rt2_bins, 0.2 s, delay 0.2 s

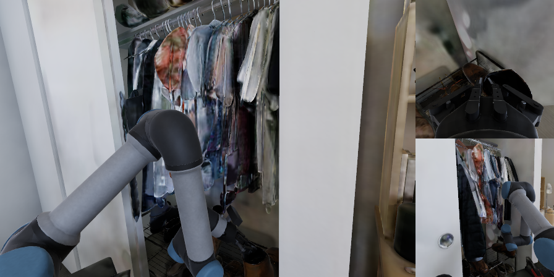R 598 -173 -58, 54 -51 -67, -69 -72 0, 13. Camera -26 -464 496, 79 59 -18, 59 -81 -6

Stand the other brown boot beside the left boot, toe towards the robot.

0 132 126 128 129 129 158 254
